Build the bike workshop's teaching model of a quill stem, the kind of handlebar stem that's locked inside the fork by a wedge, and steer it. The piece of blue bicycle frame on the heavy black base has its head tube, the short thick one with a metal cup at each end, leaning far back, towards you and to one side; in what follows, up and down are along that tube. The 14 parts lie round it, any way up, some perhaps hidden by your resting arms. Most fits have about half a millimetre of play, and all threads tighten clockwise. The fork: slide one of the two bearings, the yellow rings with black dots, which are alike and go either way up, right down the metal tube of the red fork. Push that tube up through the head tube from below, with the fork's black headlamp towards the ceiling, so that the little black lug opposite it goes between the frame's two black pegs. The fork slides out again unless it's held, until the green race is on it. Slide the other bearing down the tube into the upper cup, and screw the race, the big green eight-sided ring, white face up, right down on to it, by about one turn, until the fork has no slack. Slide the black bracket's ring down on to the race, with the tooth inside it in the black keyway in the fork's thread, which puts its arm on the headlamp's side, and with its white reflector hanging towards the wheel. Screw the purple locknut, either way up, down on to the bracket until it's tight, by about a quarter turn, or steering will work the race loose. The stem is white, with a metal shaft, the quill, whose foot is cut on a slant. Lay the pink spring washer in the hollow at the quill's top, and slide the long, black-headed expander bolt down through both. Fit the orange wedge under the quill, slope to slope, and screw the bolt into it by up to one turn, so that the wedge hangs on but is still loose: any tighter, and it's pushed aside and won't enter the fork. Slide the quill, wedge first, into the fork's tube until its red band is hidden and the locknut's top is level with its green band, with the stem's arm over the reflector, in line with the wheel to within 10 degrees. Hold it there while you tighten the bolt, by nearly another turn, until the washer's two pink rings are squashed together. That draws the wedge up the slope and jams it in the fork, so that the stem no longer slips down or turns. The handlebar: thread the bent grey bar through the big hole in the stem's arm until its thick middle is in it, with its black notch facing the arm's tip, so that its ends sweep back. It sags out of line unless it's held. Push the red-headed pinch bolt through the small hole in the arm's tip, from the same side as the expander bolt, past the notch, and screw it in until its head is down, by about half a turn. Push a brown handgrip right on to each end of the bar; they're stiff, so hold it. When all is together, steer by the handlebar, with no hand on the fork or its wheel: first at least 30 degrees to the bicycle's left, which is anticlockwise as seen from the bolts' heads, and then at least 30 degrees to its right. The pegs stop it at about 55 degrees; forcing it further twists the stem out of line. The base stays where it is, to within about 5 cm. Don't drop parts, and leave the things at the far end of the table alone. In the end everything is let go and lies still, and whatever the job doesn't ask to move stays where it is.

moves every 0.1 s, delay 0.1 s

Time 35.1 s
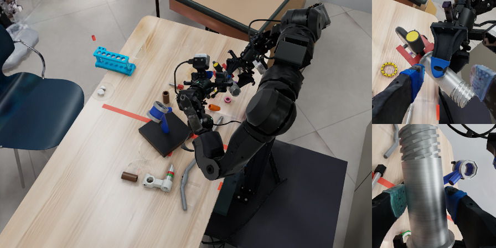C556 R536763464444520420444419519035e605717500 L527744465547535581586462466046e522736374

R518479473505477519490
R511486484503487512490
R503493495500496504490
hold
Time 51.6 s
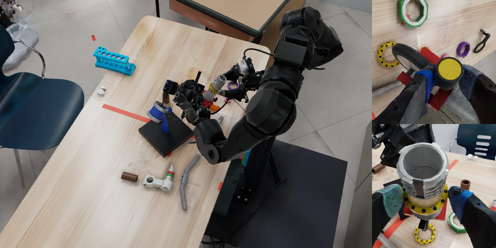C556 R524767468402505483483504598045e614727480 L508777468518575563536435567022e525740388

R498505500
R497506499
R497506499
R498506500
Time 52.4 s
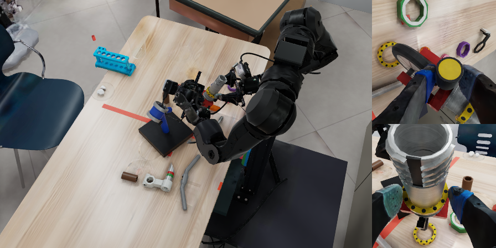C556 R522772467402505483483504599045e611731478 L508777468518575563536435567022e525740388

R498506500
R499503500
hold
hold
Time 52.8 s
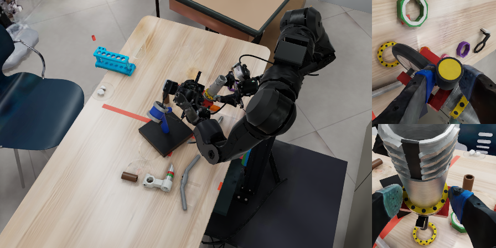C556 R521773467402505483483504598045e610732478 L508777468518575563536435567022e525740388

hold
R500500500500500499520
R500500500500500499520
R501500500500500499516
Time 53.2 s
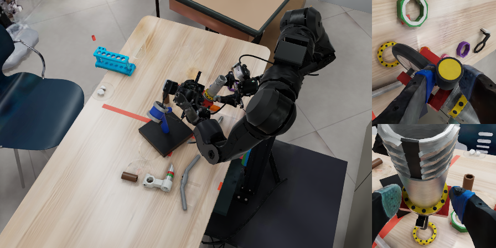C556 R521774467402505483483504598055e610732478 L508777468518575563536435567022e525740388

hold
hold
hold
hold
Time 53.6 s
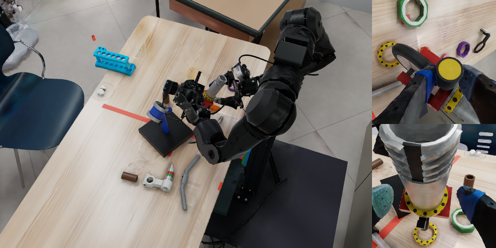C556 R521773466402505483483504598064e610732478 L508777468518575563536435567022e525740388

R506500502
R511500502
R509500502
R507499503
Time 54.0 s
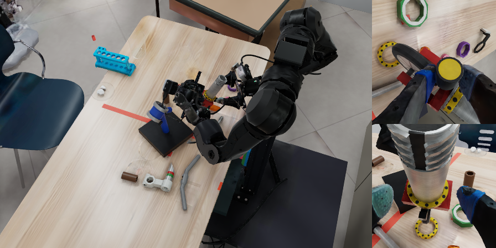C556 R524774466402506482483505598064e611731478 L508777468518575563536435567022e525740388

R507498503
R508499503
R507498502
R507498503
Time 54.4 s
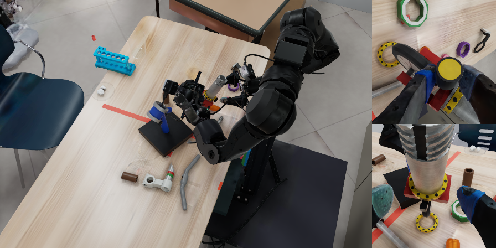C556 R526774467402506482483505598064e613729479 L508777468518575563536435567022e525740388

R506498502
R503499502
R501498501
R500498502
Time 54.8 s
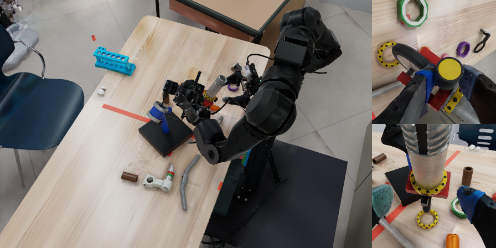C556 R528774467402506482482505598064e614728479 L508777468518575563536435567022e525740388

R500498502
R500498502
R499498501
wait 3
R494509498502500489500 L491494480499501501490
R489518496504500477500 L482489461499502502490
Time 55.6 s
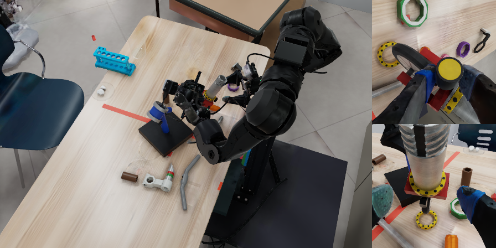C556 R528775467402513483483505598064e614728479 L508776467519575564537434566022e524739385

R487518494505500473500 L471491450497500504490
R487516493505500473500 L471493451497499504490
R486515493504500474500 L466496451496496505490e499492472
R483514494504500475500 L467494455497497504490e499492477
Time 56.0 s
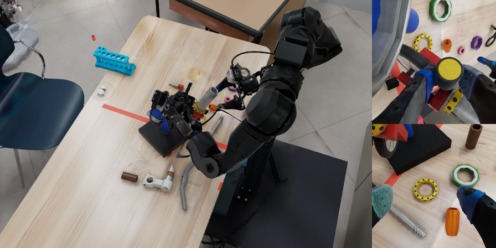C556 R524784466414549486485503599064e613728481 L497772450515577561540438568022e522736375

R484515493504500474500 L466496459497497504490
R483515491504500475500 L462500458497495504490
R483515491504500475500 L457500460497493505490
R483516492504500474500 L455500462497492505490
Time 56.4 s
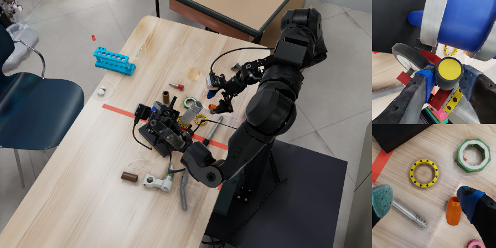C556 R519792464444582491487501599064e599736480 L481771432506580560541443572022e519732368

R484518493505500473500 L453502466497491506490
R484519493505499472500 L451504468497490506490
R489511496503499484500 L449506472496488507490
R494503499501500496500 L447506474496486507490
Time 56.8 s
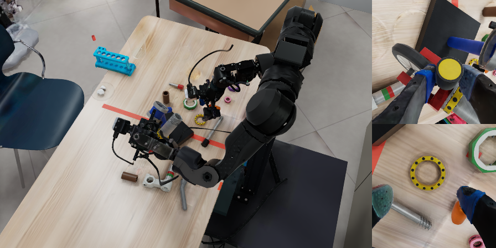C556 R514797462472596497488500599064e582742477 L465772422494582557537449577022e516729367

R502502500 L447508482497484508490
R502502499 L447511489497482508490
R502502499 L466516502498485506490
R502502499 L483520512498487504490
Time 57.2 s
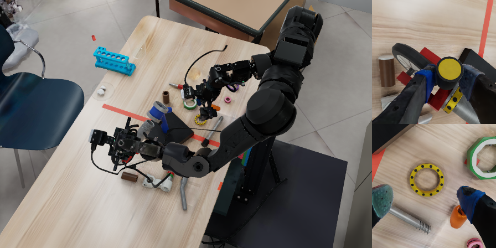C556 R513798462473596497488500599064e579742476 L442776416469582549522456587022e510726374

R502501499 L502522515499494501490
L512520512
L513517506
L511514506
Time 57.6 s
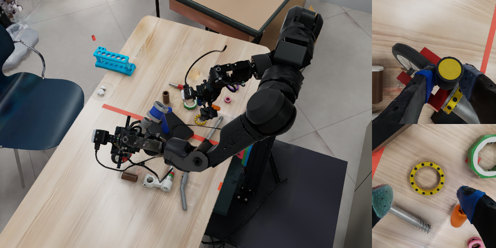C556 R513798462474597497488500599064e579742476 L445783421466582547517457588022e511729378

L506507504
L502504501
L500501498
L500501498
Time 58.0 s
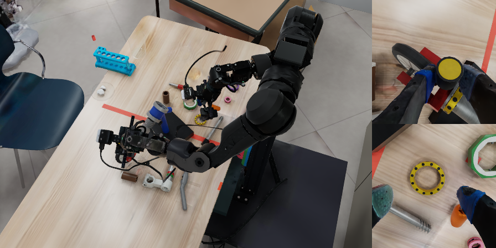C556 R513798462474597497488500599064e579742476 L446785423466582547518457588022e512730378

L500501498
L500502497
L500502497
L500501498
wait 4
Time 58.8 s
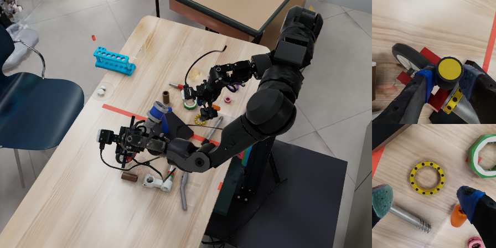C556 R513798462474597497488500599064e579742476 L446785423466582546518457589022e512730378

R502508501500499500500
R503515501
R505517501500499499500
R503511500
R499508499
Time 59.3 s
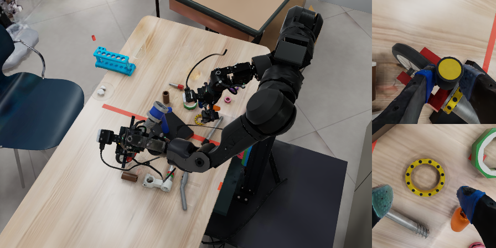C556 R515803463475597497487499599064e580742476 L446785423466582546518457589022e512730378

R497508498
R497508499
R497507500
R496505500
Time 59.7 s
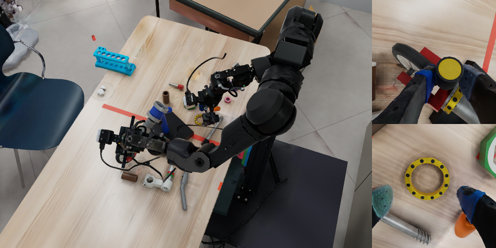C556 R516807462476597497486500599064e579743475 L446785423466582546518457589022e512730378

R496504500
R495505499
R495503500
R496501500
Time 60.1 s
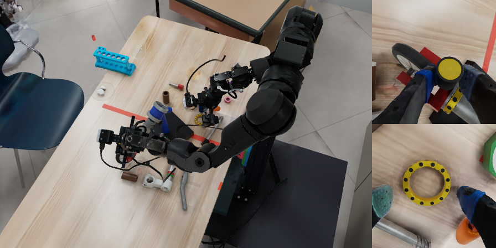C556 R515809462476597497486500599064e578743474 L446785423466582546518457589022e512730378

R498501500500500501460
R499501500500500501460
R499500502500500500460
R498500502500500500460
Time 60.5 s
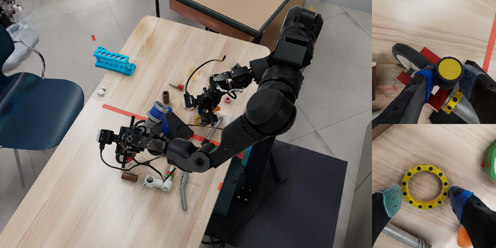C556 R514809462475597496486500599045e578743474 L446785423466582546518457589022e512730378

R499500501500500500460
R500500501500500500460
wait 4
R500484500
R499469499499501501490
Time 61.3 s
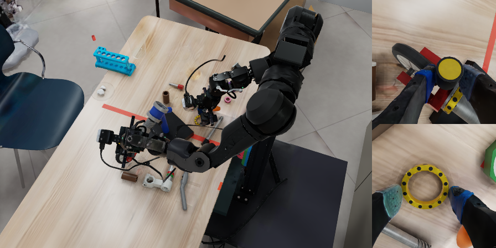C556 R515807462477597496485500599046e579743475 L446785423466582546518457589022e512730378

R489459495492506508490
R484458490485510513490
R483457490482512514490
R482456489481513515490
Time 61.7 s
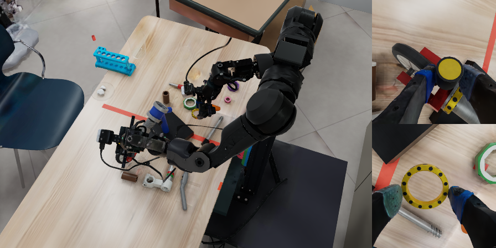C556 R510793459465593486494513599046e582742475 L446785423466582546518457589022e512730378

R480455490480514516490
R481456489480514516490
R480455488480514516490
R481455488480514516490
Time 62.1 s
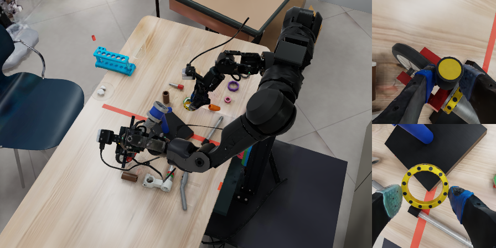C556 R502775454440574469509544589046e586743471 L446785423466582546518457589022e512730378

R481454489480514516490
R482455489480514516490
R489472493488508510490
R498490498497503503490
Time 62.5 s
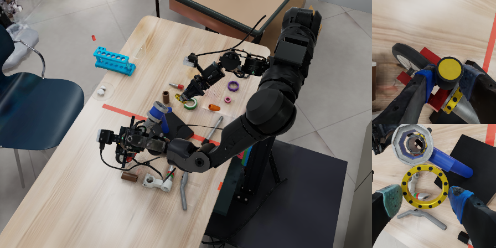C556 R495759449422553465512567573046e588744464 L446785423466582546518457589022e512730378

R500497501
R500497501
R500497500
R500496500
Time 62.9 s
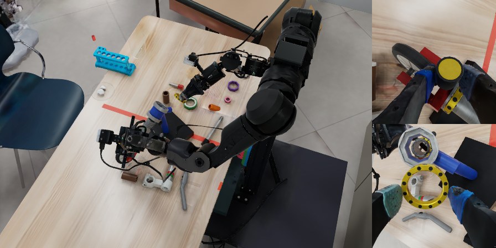C556 R495759450422553466513566574046e588744463 L446785423466582546518457589022e512730378

R500498500
hold
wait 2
L501499500499499501490
L502497501
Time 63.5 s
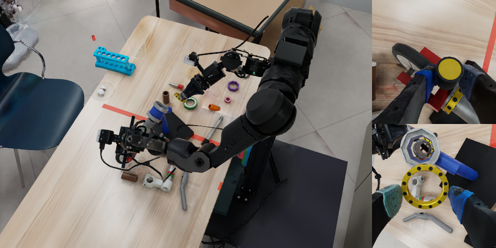C556 R495759450422552466513567574046e588744463 L446785423466582546518458589022e513730378

L503497503
L503496503
L503497502
L503497502
